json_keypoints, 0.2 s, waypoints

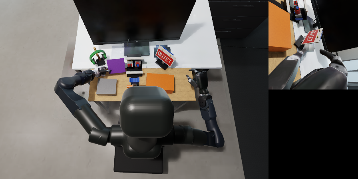R 392 -327 248, 73 57 -38, 57 -21 79, 31, tips 16 92 171, 17 139 186, 0 92 117, -19 97 119, -36 103 117. L 499 218 80, 11 -97 -23, 70 24 -67, 3, tips -1 104 159, -1 130 171, 10 97 113, 24 100 112, 41 104 109. Camera -16 19 1138, 31 1 -95, 0 -100 -1
{"right": {"points": [304.8, -396.2, 292.8, 377.8, -322.1, 227.7, 406.7, -332.7, 267.7], "thumb": [15.9, 92.5, 171.3], "index": [16.6, 139.2, 186.0], "middle": [0.0, 92.2, 116.8], "ring": [-18.6, 97.0, 119.5], "little": [-35.9, 102.9, 116.5]}, "left": {"points": [485.6, 333.8, 107.1, 506.9, 220.5, 72.0, 491.1, 215.1, 87.2], "thumb": [-1.2, 103.8, 159.3], "index": [-1.4, 130.1, 171.2], "middle": [9.7, 96.9, 112.6], "ring": [24.4, 100.0, 112.0], "little": [41.2, 103.7, 108.6]}}

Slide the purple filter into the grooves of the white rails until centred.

{"right": {"points": [304.8, -396.1, 292.7, 377.7, -322.1, 227.6, 406.6, -332.6, 267.6], "thumb": [15.9, 93.1, 171.1], "index": [16.7, 139.5, 186.1]}, "left": {"points": [483.7, 326.6, 105.0, 503.4, 212.7, 71.1, 489.4, 208.0, 84.6], "index": [-1.3, 130.0, 171.1], "little": [41.2, 103.7, 108.5]}}
